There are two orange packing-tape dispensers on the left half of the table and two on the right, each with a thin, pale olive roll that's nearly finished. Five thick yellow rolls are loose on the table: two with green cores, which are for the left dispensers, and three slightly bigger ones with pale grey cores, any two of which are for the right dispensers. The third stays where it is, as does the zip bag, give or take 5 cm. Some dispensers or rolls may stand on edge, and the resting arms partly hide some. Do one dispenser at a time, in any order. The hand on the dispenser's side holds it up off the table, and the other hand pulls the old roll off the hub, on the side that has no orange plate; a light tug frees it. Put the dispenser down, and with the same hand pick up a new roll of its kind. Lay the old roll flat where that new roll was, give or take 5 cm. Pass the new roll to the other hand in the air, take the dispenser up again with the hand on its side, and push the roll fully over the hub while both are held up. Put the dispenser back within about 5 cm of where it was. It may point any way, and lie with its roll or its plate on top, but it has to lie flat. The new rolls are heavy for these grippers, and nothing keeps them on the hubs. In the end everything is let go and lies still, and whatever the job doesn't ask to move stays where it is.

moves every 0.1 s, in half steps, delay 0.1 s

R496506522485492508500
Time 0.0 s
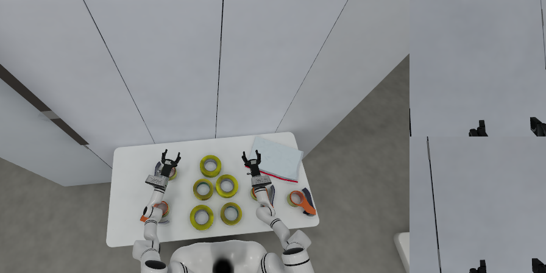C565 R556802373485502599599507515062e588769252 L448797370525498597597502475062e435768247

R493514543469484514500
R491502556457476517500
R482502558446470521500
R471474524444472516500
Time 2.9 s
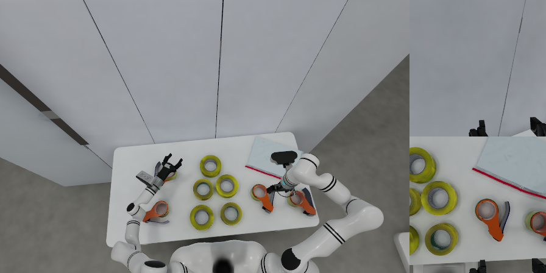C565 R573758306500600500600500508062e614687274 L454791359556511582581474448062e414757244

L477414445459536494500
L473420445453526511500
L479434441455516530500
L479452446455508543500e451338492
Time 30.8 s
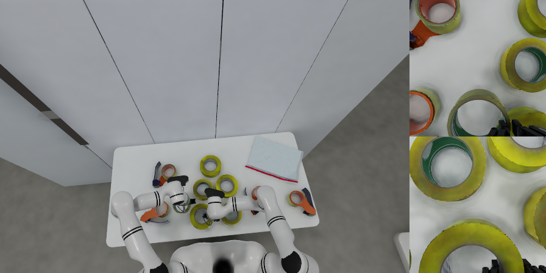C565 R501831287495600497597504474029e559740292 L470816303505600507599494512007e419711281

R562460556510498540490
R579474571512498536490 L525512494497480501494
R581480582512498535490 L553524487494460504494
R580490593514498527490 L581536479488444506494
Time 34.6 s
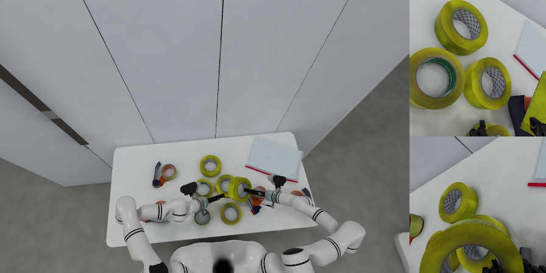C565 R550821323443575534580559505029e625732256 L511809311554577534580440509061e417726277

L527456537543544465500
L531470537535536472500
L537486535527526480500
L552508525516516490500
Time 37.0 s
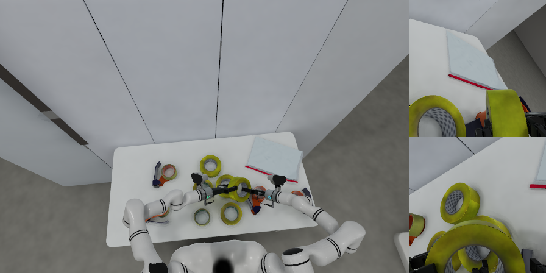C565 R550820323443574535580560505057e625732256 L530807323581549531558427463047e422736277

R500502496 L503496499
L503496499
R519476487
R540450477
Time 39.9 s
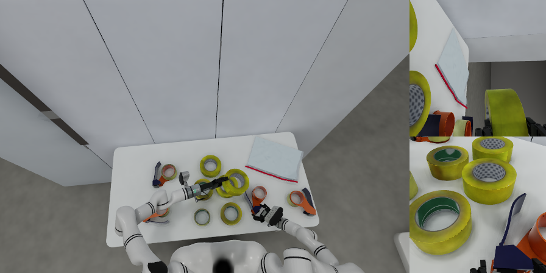C565 R564839299453576545569500572061e620744222 L519792327591524534521403512047e415738270

R500500500500500500460
R500500500500500500460
R500500500500498500460
R501500498500498500460
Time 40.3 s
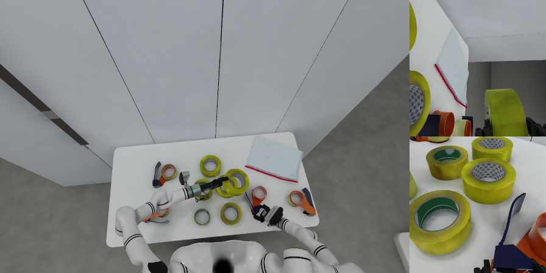C565 R564839299453576545569500573051e620744222 L520792327591524534521403511047e415739269

R500470500 L491500500497496496490
R500440500 L485498499493492492490
R477426502512480503490 L490498498494494493490
R459428503521464508490 L497496496
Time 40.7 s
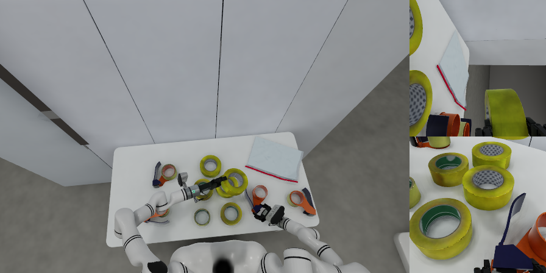C565 R563831299451575544567499575051e623740222 L518793328590523537518403515047e414740268

R433444493516452518490 L501496498
R408458483510442525490 L504496497
R404474506513440528490 L503496499
R414486528519440529490 L503496499
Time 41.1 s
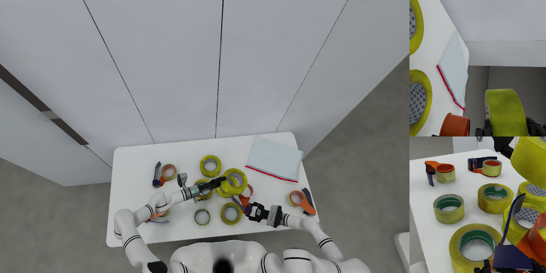C565 R548821296427563528533496594051e621743229 L517793328590522537518403515047e413740267

R437494539517456526490
R455498539512468521490
R478498523506484510490
R493496510
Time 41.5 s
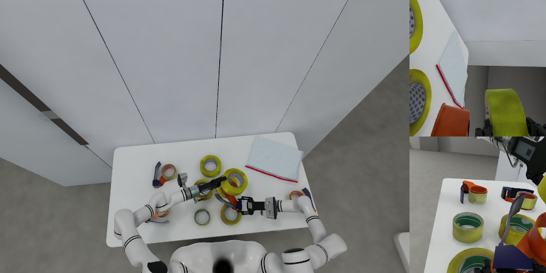C565 R536820302413548510504487599051e613754248 L517792327590522537517403515047e413740267

R499496502
R499496502
R497496501
R497496501
R497496501
hold
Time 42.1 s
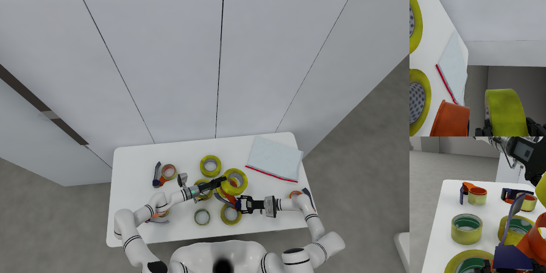C565 R536820303413548510504487599051e612754250 L518792327590522537517403515047e413741267

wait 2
L495516496
L493534492499500497490
L488548492
L487544494498498499490
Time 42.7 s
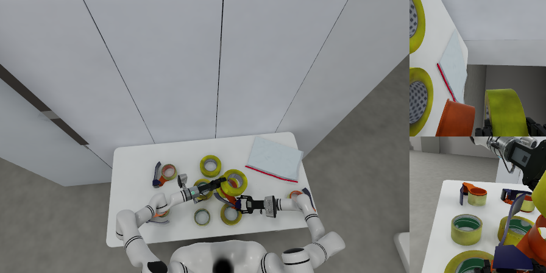C565 R536820303413548510504487599051e612754250 L517795327591520537516402515047e415743266

L490536498
L490534498
L496522494506502505490
L502514487513504510490
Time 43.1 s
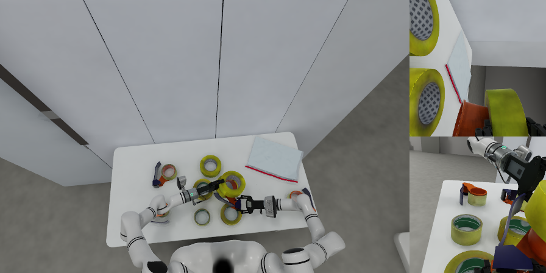C565 R535820303413548510504487599051e612754250 L516801326591520537516402514047e417747265

L502506490512504512490
L502502492512504512490e488502488
L502502492515504511490e491504487
L502502492513504510490
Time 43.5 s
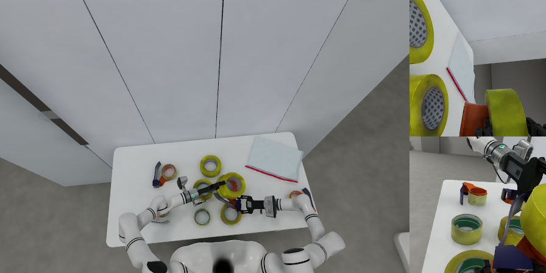C565 R536820303413548510504487599051e612754250 L516802325590523537524403503047e416747264

L501504494513504510490
L501504494515504511490
L501508494513504510490
L498510495513504510490
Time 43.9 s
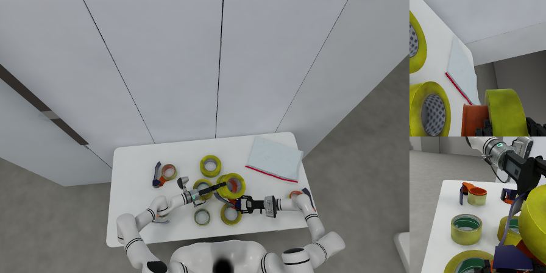C565 R536820303413548510504487599051e612754250 L517802325589526537531405493047e415747263

L492522498507502508490
L486534502
L485540504
L485536504
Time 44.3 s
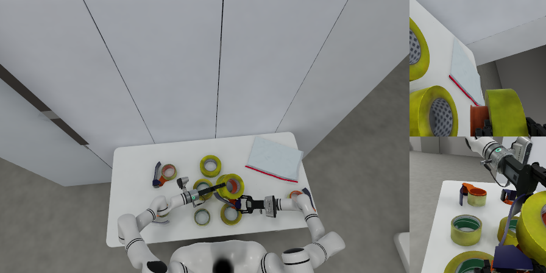C565 R535820303412547510504487599051e612754250 L515806325589527537534407488047e416748263

L488532503
L490530502
L496518500
L498510499
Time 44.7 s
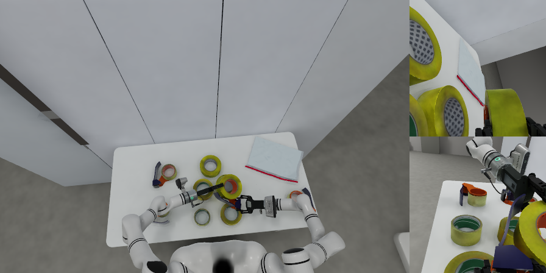C565 R535820303412547510504487599051e612754250 L513811326589527537534407488047e419750263

L498506499
L498504499
L498504499
L498504499
L498504499
L498504499
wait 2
L498502499500500500516
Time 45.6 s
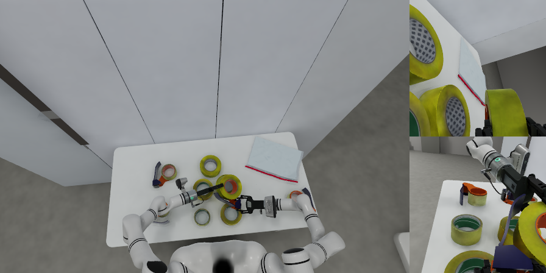C565 R535820303413548510504487599051e612754250 L513811326589528537534407488047e419751263

L498502499500500500516
L498502499499500502513
R501496503 L497504501
R501496503
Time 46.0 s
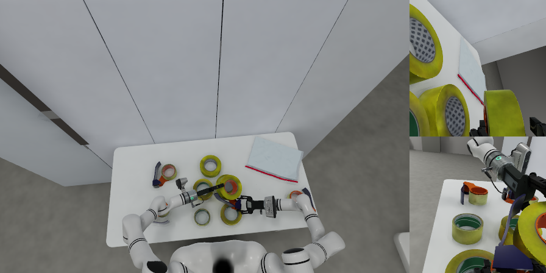C565 R536820303413548509503487599051e612754250 L513811326589528537534407488061e419750263

hold
hold
L471494491
L446484479
L413494479500494513500
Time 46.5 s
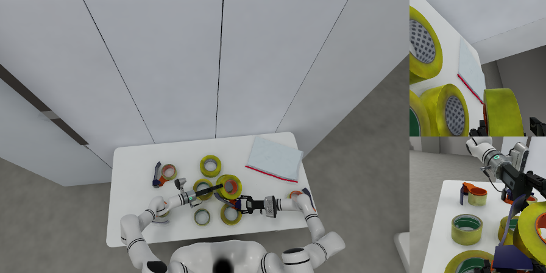C565 R536820303413548509504487599051e612754250 L510810324589528537534407488061e416748262

L398504481500488524500
R532490498491512500490 L382520493499480539500
R564482495484524501490 L373530502500474551500
R597492495480542495490 L372530504500472555500
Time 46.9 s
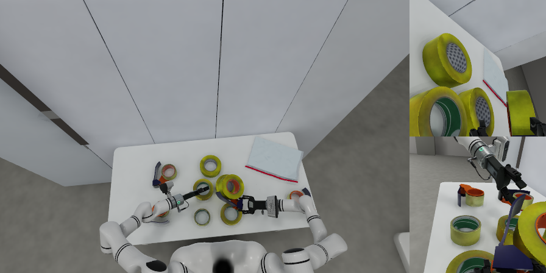C565 R540819303413548513510492599051e614752246 L489812322576546546555417493061e402738254

R612500493476554491490 L373530502499472555500
R603530493478562481490 L376530501499472555500
R584550495483564474490 L376530501500472555500
R567552490485552471490 L378528500501474554500e503536461
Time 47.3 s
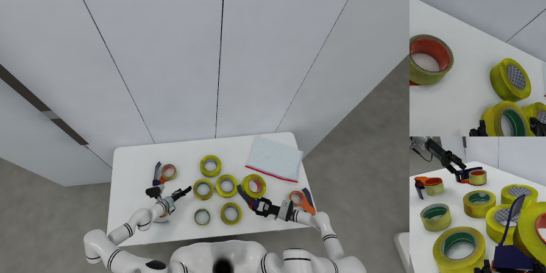C565 R562822303429560538550505586051e621745228 L462820323540571558584447508061e396731246

R562546491486540469490 L379530503499474553500e514558467
R540540495494520475490 L385536494497468549500
R521540497497502483490 L390530499498472550500
R507544499497498492490 L420522500500480538500
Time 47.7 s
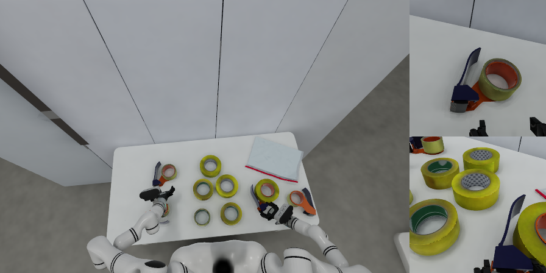C565 R572832300452575546570501571051e623738221 L434826324496579562595485526061e398740242

R506544505 L441518503500486529500e530546501
R501526503 L473510501500492513500e520530496
R500508504 L495506496
R502502505501502498514
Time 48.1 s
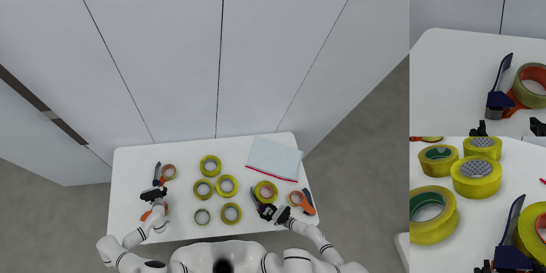C565 R573839300453576545570500572051e622741222 L424829325478576561594500534061e403747243

R503502504501500498509
R504502502503500499507
R506504501
R503504499
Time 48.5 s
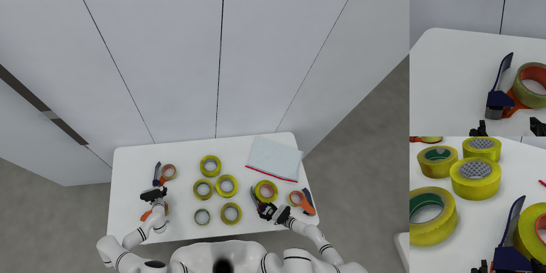C565 R573839301453575546570499572059e622742222 L424829324477576561594500534061e403747243

hold
hold
hold
hold
hold
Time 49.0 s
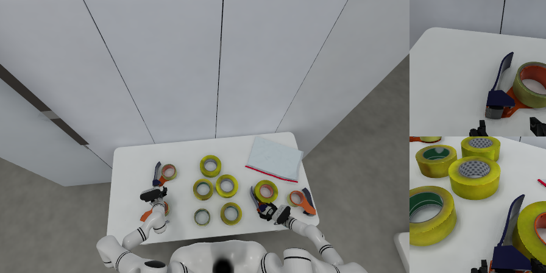C565 R573839301454575546570499571059e621742222 L424829324477576561594500535061e403747243

hold
R516476485 L492514523
R529452472 L482528542
R527442486499504502500 L481530549
R515442505502510505500 L487530542
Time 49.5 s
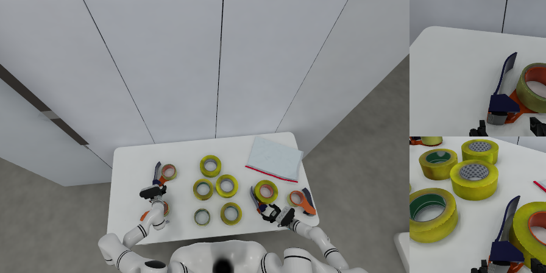C565 R577833298454575547571500570059e623737218 L422833329477577560594500535061e404748245

R494436546505522513500 L490530535
R477436577504534520500 L491528529
R465428598509536522500 L496516518
R463426597509538522500 L501504507
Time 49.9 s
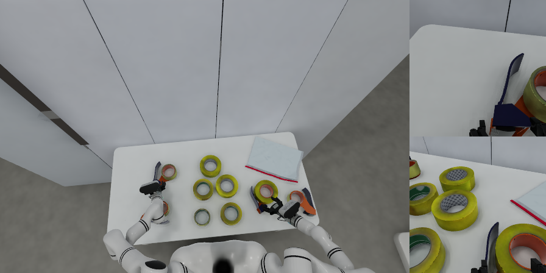C565 R575820309456569558584508554059e626730222 L420839335477576560594500535061e407749249

R463426597508538521500 L501498503500502500460
R464424596509534518500 L501498503500502500460
R464432594506538520500 L499498502500500500460e503504495
R453430595504540524500 L499498502500500500460e503506495
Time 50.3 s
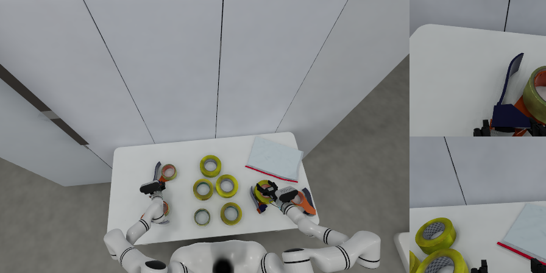C565 R569804331466558574594521526059e629720248 L420839335478576560594500534051e408750249

R440432593501542525500 L499500502501498498460
R429432590501544525500
R414454565494538522500
R404474543487530518500
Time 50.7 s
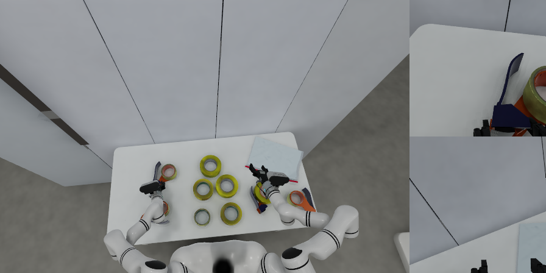C565 R559792350484555582593537494059e619724270 L420839336478577560594500535051e408750249

R395502497471518510472
R393520460461508504472
R409522426452492493482
R428520404446482488500
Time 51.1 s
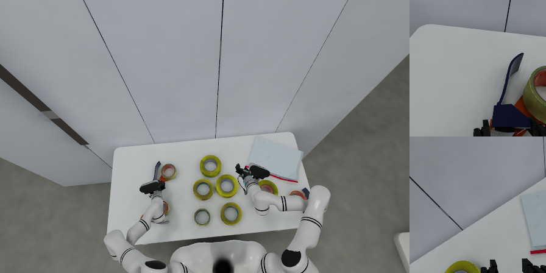C565 R539796345490574567589536474033e600725289 L420839336478576561594500535051e408750248

R450514399447478486500
R462512398449476482500
R473508421460482486500e457490517
R476506444471486491500e464506512
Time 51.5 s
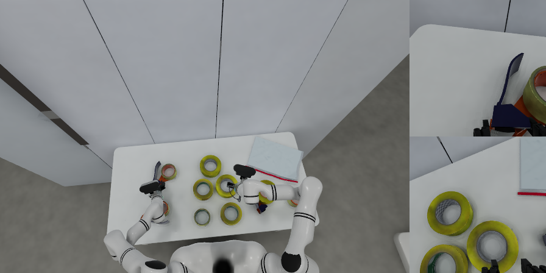C565 R529800322492595531597515479031e589716296 L420839336478576561594500535051e408750248

R457508479483512508500 L501472498
R431506514496534522500 L503444499499502502490
R400510528497550534500 L525430508506518512490
R379514531496560542500 L554428512512532521490
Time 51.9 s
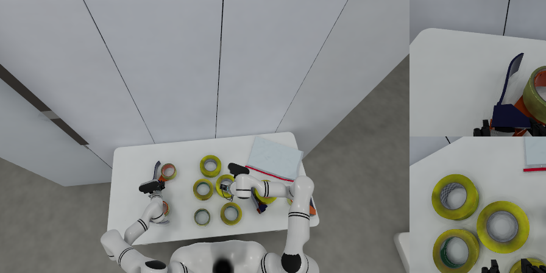C565 R518802320487597522591521464031e581721298 L421832335478576561595502532051e406748249

R373514531497562543500 L589436509514546531490e510514494
R375514530497562543500 L603438511518556537490e516522494
R399512521498546532500 L615448506518556533490
R427508514498534523500e454546485 L606452506519554535490
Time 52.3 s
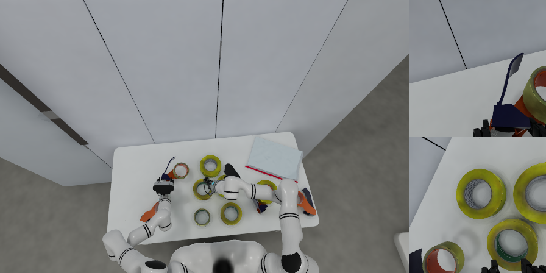C565 R493805327470590531555543428031e571731297 L438818338485563576597524499051e407749249

R463502509498516513500e475528488 L583458506515544529490
R489504499 L565468504510532520490
L529482505506516510490e502502501
L510492502e501504494
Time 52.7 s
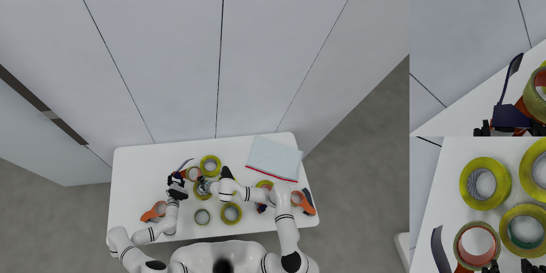C565 R486805328466588533544546423031e566736295 L453811339497554584587543476051e408749251

hold
hold
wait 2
R498522514500502500491
R497546530502502501491
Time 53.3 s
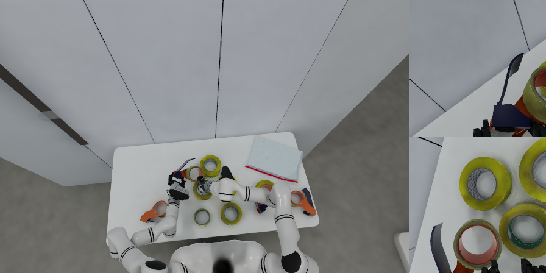C565 R485806329466588534543547423029e566737295 L454811339498553585587543475051e408749250

R497554530500502500494
R495550524
R490542517
R490538513
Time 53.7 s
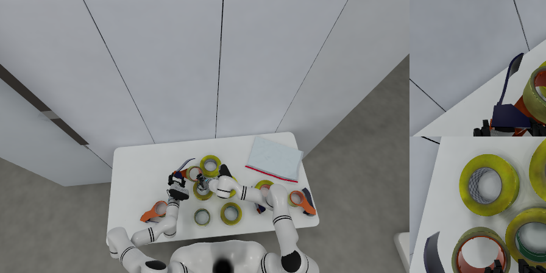C565 R484816335466587534543547423023e564740293 L454811339498553585587543475051e408749250

R492520507
R498506504
R500500500500500500478
R500500500500500500478
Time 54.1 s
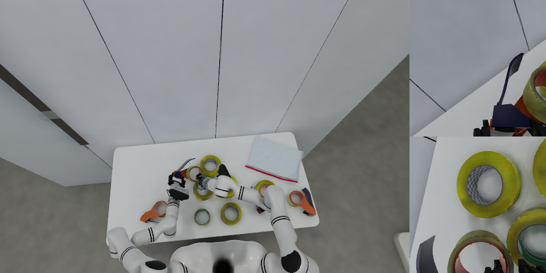C565 R483819336466588534542547422017e562742292 L454811339498553585587543475051e408749250

R501500498500500500489
R501500498500500500489
R501500498500500500489
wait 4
R500500500500500500514
R500500500500500500505
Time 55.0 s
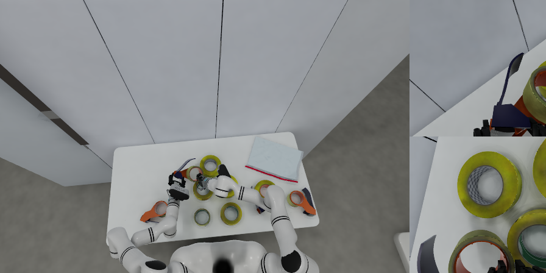C565 R483819336466587535542547423013e562742292 L454811339498553585587543475051e408749250

hold
hold
hold
hold
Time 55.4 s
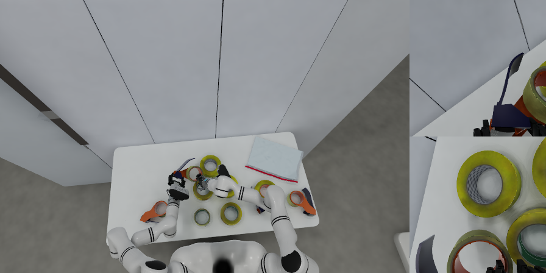C565 R483819336466587534542547423017e562742292 L454811339498553585587543475051e408749250

hold
R501500498
R504498497
R502498496500500500483
R501498498500500500483
R500500500500498500493
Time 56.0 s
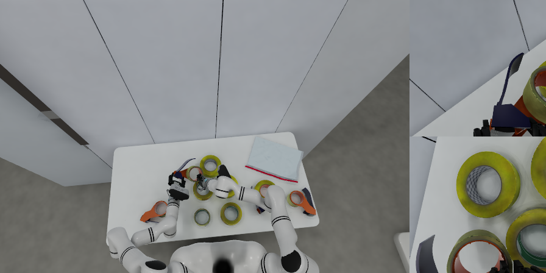C565 R483819336466587535542547422007e562742292 L454811339498553585587543475051e408749250

R500500500500498500494
R500500500500500500494
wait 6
R504492497
R505486494
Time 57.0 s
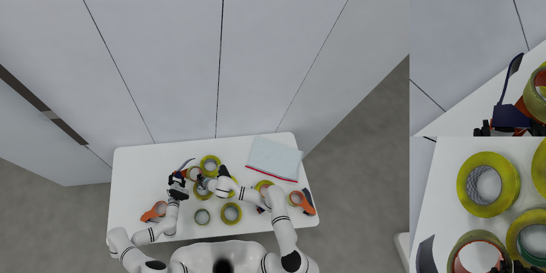C565 R483819335466587534542547423007e563741292 L454811339498553585587543475051e408749250

R506478492 L496502500
R505472489 L493504501
R511460485
R519450483
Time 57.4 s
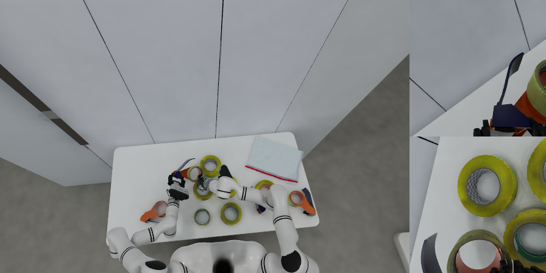C565 R485814333466588534543547423007e565740293 L454811339497553585587543475051e408749250

R519450483
R517454484
R506472492
R498490499
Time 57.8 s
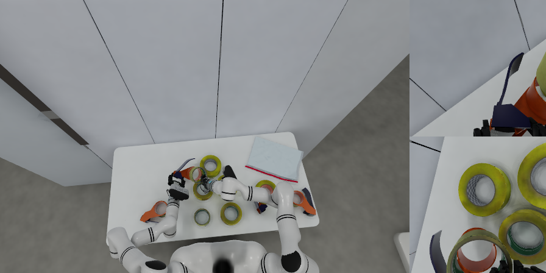C565 R489805330466588534542547422007e569737295 L454811339497553585587543475051e408750250

R497498501
R497498501
R497498501
R497498501
R497498501
hold
R519506511 L472504493497484488490
R542516520 L446508488497468474490
R573530532 L438542482486454465490
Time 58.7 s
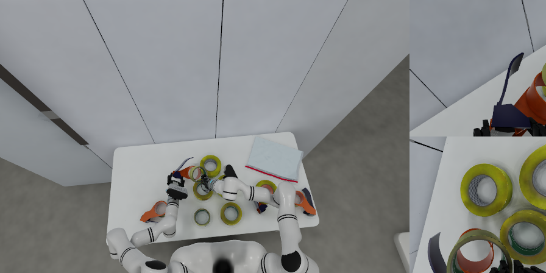C565 R491805331465587534543547423007e573737294 L451811339495554584591537482051e408750249

R585536536 L443572480473448459490
R592538539 L463584485469452459490
R588538537 L475584492470458459490e525522503
R570530529 L490570498482474474490e526526497
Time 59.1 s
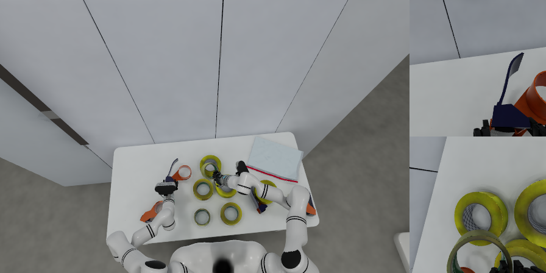C565 R507812338465587534543547423007e585738291 L441825336486571569599507512051e410753247

R554522521 L493558497492486489490
R524510509 L499554493495494496490
R511506505 L498548495
L499530493
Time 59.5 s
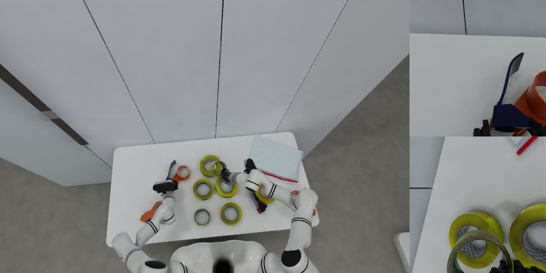C565 R516816342466587535542547423007e592739288 L440836336486576563598500521051e414757247

L501512494
L499504497500500500514
L499504497498500499511
L498504495498500499509
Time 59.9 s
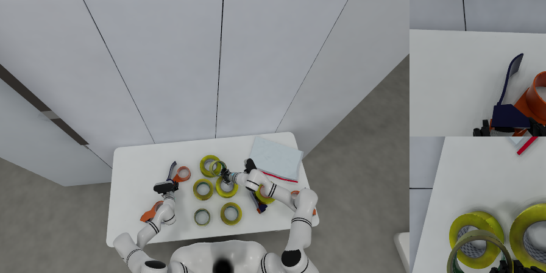C565 R516816342466587535542547423007e592739288 L440838336487576563598499521056e415758246

L497502496
L497502496
L499502497
hold
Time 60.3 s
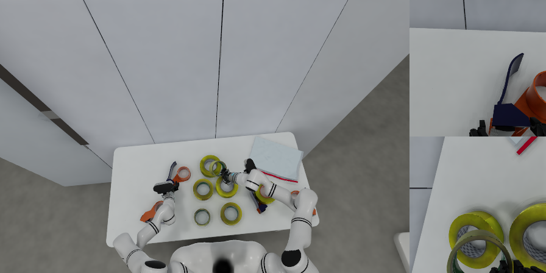C565 R516816342466587534542547423007e591739288 L440839335487577563598499521061e415758246

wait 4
L503478479
L507454461
L526452459491502500489
L541458464483504499489
L583464484467510495494
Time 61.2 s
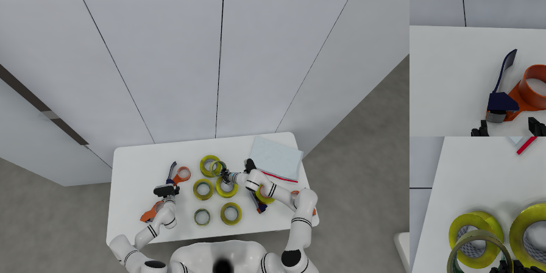C565 R516816342466587534542547423007e591739288 L443832327487580558598500521054e414756247

L610476492452514493500
L629472503451516490500e594476624
L626476500451514492500e613470611
L605484497459508494500
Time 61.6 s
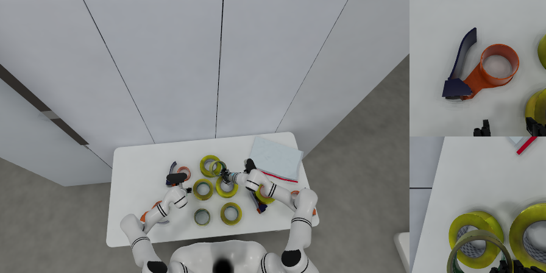C565 R516816342466587534542547423007e591739288 L464828324496596528599501511051e425751267

L580486500470508497500
L538494498485504499500
L515496501
hold
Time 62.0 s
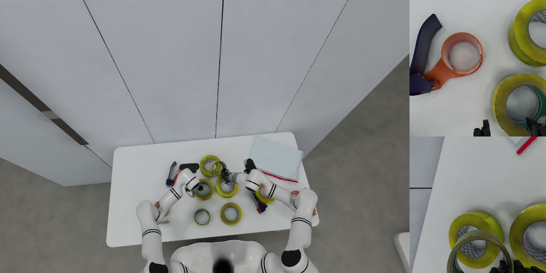C565 R516816342466587534542547423007e591739288 L477826323499599511600501506051e439745278

hold
hold
L502526510
L500552520501500498500
L496558518
